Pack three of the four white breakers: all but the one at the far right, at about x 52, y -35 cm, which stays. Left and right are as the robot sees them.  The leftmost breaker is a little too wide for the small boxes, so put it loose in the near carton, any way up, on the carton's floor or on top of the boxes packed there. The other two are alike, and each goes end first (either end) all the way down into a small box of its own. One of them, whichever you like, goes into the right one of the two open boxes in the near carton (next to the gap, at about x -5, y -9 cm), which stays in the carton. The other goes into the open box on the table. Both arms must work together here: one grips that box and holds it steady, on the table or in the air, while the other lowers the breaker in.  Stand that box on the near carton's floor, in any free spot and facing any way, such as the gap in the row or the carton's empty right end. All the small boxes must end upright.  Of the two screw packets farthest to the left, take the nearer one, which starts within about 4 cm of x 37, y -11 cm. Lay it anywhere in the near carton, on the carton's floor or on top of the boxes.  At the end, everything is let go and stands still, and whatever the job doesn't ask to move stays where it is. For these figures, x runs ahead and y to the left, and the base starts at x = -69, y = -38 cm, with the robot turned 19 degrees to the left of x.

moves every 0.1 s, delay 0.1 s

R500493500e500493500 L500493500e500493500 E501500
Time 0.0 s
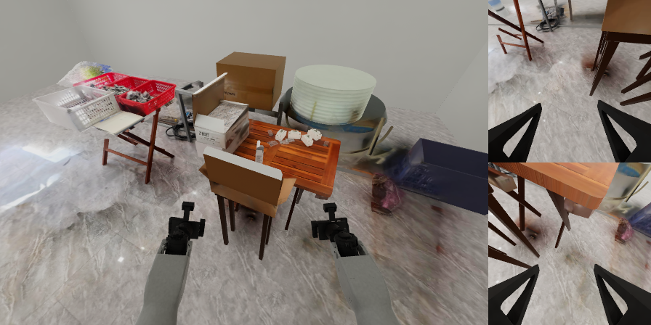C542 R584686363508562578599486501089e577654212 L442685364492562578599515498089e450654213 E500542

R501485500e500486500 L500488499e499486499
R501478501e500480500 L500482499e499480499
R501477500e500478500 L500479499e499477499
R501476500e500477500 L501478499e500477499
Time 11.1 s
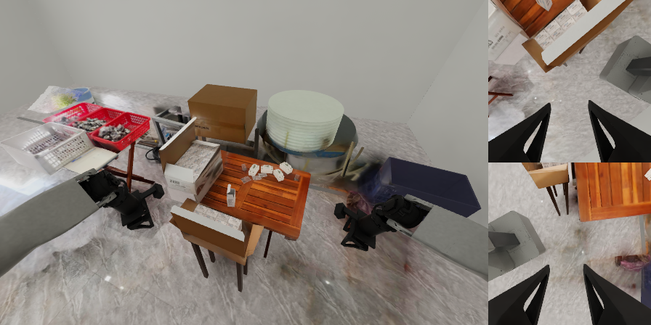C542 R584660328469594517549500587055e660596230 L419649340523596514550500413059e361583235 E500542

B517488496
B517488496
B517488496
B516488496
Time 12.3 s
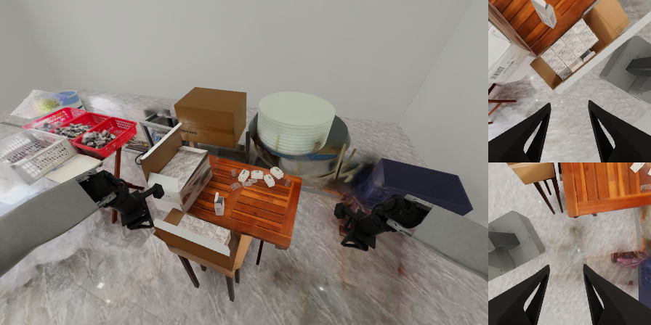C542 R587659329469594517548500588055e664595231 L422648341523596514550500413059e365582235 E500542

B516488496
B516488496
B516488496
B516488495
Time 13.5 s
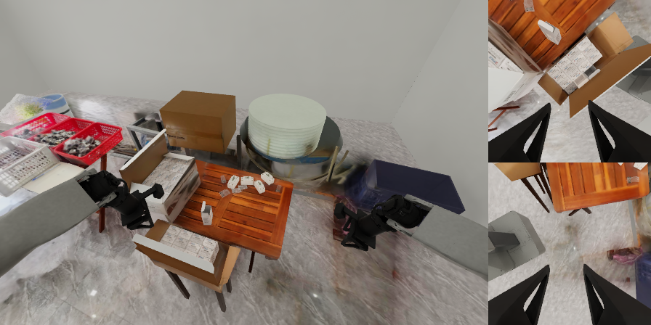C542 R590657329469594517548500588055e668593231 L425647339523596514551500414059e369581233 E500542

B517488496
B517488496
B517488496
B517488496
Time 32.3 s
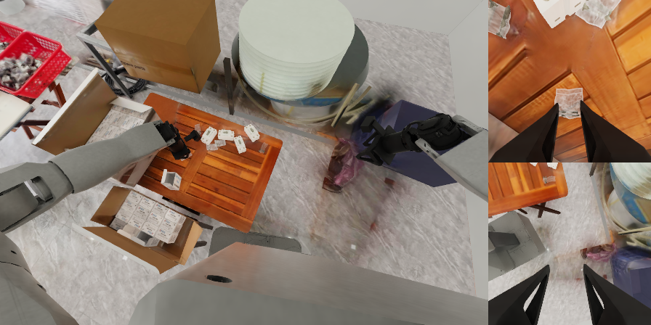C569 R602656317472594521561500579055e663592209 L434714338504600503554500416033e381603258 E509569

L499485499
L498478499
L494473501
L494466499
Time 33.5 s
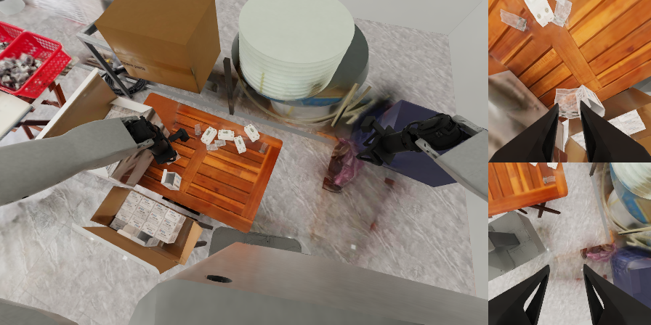C569 R602656317472594521561500579055e663592209 L431681319505600504554501416033e364575247 E509569

L477491431499499501500
L477498430
L477505426
L479513433
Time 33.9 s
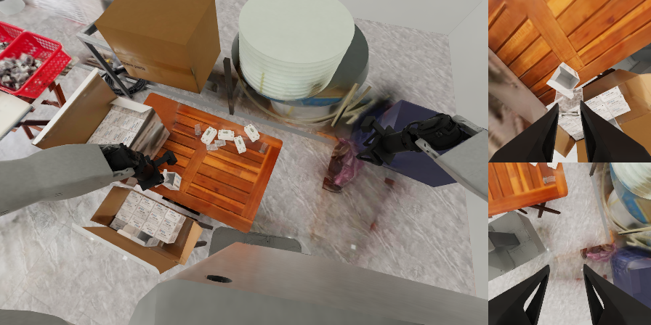C569 R602656317472594521561500579055e663592209 L424679295505600505555501416033e357557237 E509569

L481518443
L485522453
L488525458499499500500
L491526468
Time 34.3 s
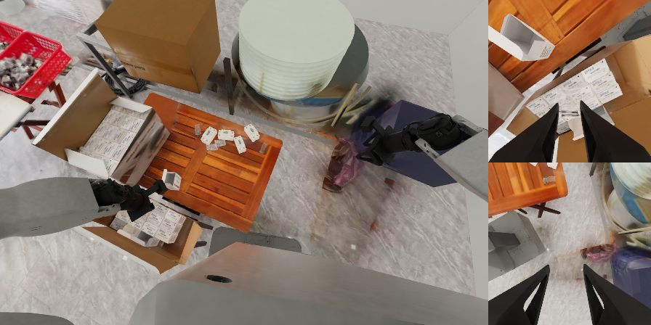C569 R602656317472594521561500579055e663592209 L417686274504600504555501417033e356549233 E509569

L493527476
L497526486
L500524493
L500520498
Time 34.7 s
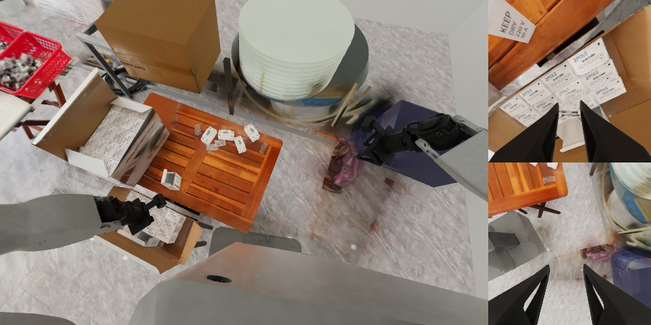C569 R602656317472594521561500579055e663592208 L414697265504600504556501417033e356554233 E509569

L500517499
L500513498
L500511498
L500507499500500500521
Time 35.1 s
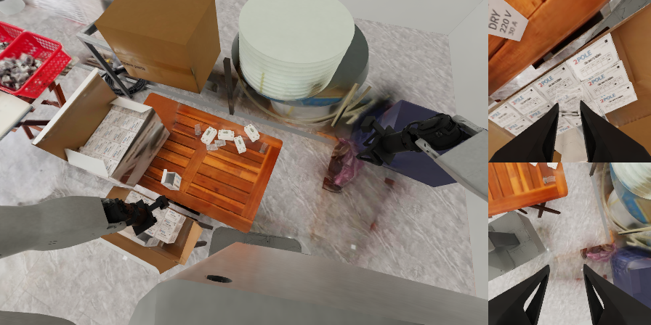C569 R602656317472594521561500579055e663592208 L415701266504600504556501417033e357558233 E509569

L500504500500500500521
L499502499500500500514
L500501498
L500501498
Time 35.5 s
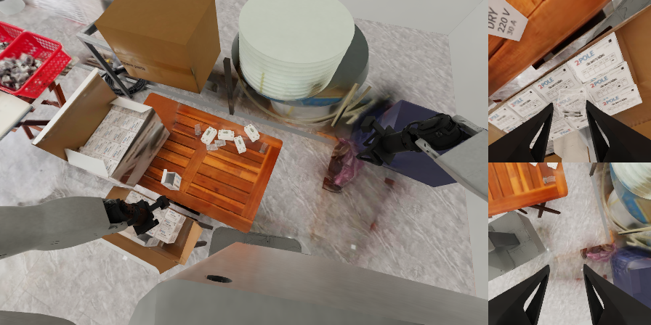C569 R602656317472594521561500579055e663592208 L414702266504600505556502417051e357559233 E509569

L500502498
L500502498
L500501498
L500501498
L500501498
L499502498
L499502498
L500501498
L500501498
L500502498
L499502498
L499501498
L500501498
L500501498
L500502498
L499499498
L499496498
L499490499
L500485500
L501480506499499500500
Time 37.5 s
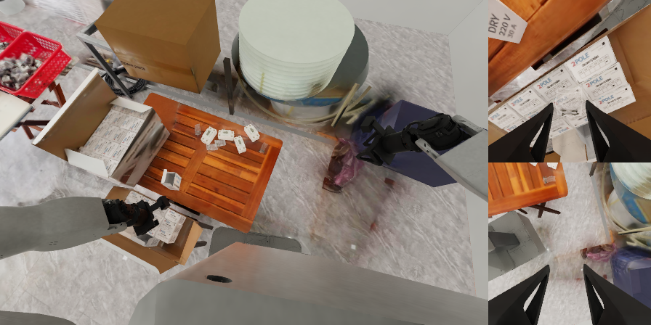C569 R602656317472594521561500579055e663592208 L415699265505600504555501417051e356557233 E509569

L503477512500498500500
L509474524501497500500
L512472532502496499500
L516473541502495499500
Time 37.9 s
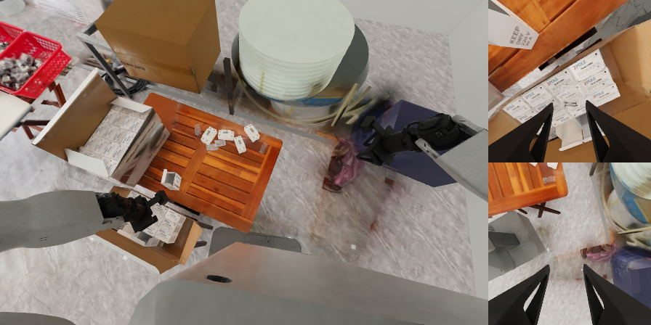C569 R602656317472594521561500579055e663592209 L418691269505600503558500419051e356553233 E509569

L519474547501494499500
L525479555501492499500
L531483561502492498500
L535488564503492498500
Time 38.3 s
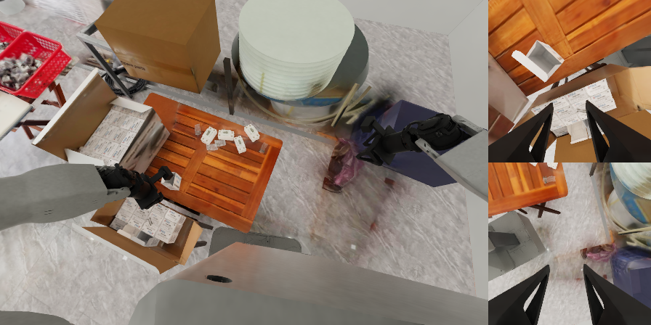C569 R602656317472594521561500579055e663592209 L427680290505600505567500426051e358558237 E509569

L533491565503491498500
L533496565502491498509
L535499565502491498509
L536503566502491498506
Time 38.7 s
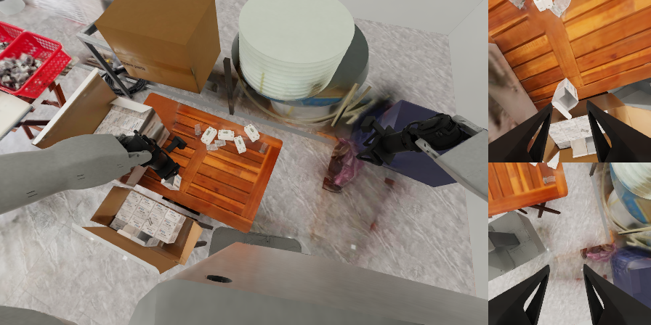C569 R602656317472594521561500579055e663592209 L436678311506600508574501433056e361570244 E509569

L539503574501490498500e530527560
L540505593503488499500e537528571
L546507609504486499500e547534580
L553513612504486498500e554537584
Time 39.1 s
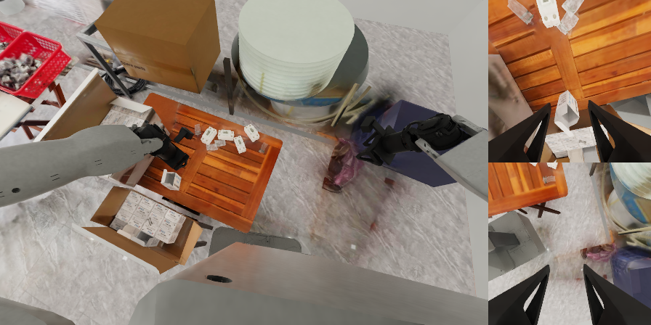C569 R602656317472594521561500579055e663592209 L441680320507599508579499438059e366577252 E509569

L556518612503487498500e559537586
L552523605503488498500e560533582
L548525596504489499500e558528575
L540526579504492499500e551521563
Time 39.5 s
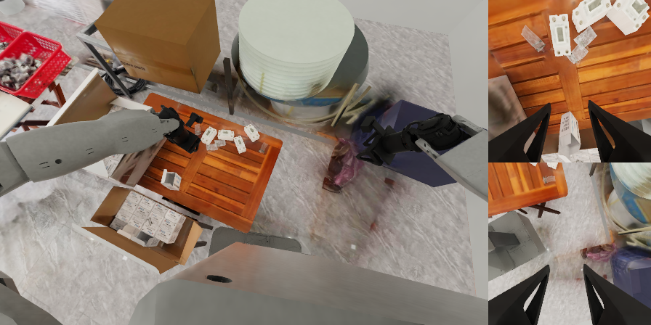C569 R602656317472594521561500579055e663592209 L450686338507599508584498446059e375585266 E509569

L532526560503495499500e543515550
L522522539502497500500e531509535
L513515521
L507507507
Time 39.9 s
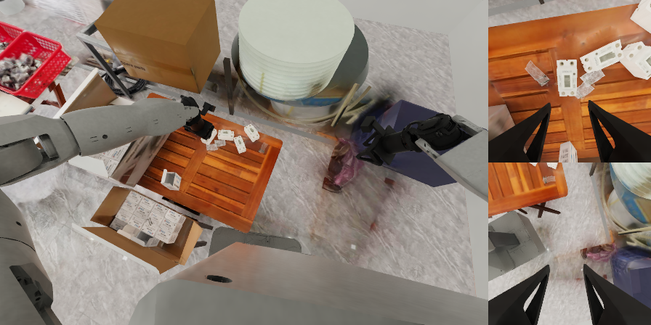C569 R602656317472594521561500579055e663592208 L460695355507599511587499451059e388590281 E509569

L498508503
L496507501
L499504500e500498503
Le500497502
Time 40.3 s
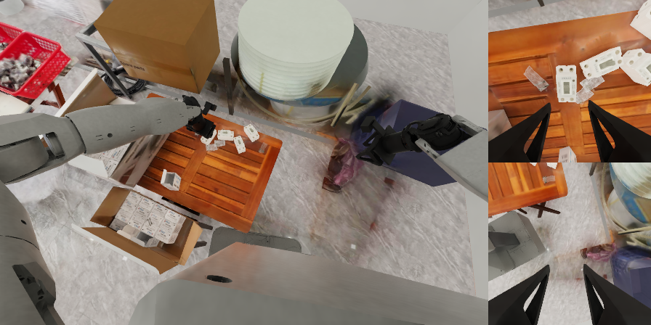C569 R602656317472594521561500579055e663592209 L459698356507599511587500451059e390590282 E509569

hold
L502497504
L501498503
L501499502
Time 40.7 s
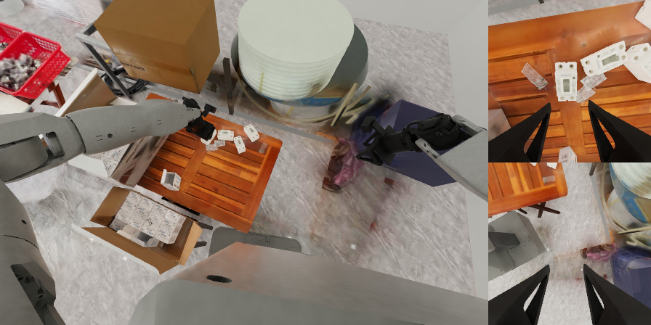C569 R602656317472594521561500579055e663592208 L459698355506599511587500451059e390590282 E509569

hold
L501500502
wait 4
L501501502
L501502503
L501506505
L501509506501500500500
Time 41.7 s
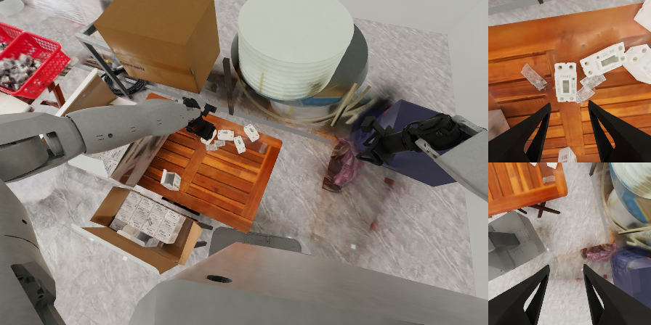C569 R602656317472594521561500579055e663592209 L459699356507599511588499452059e390590283 E509569

L501513506
L501516504
L501518504
L501519502500500500500
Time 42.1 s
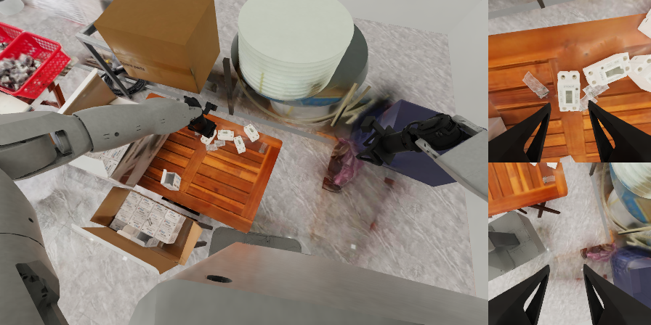C569 R602656317472594521561500579055e663592208 L460701360508599513588499452059e393592284 E509569

L501518501
L501516500
L500513500500500500494
L501510499500500500494
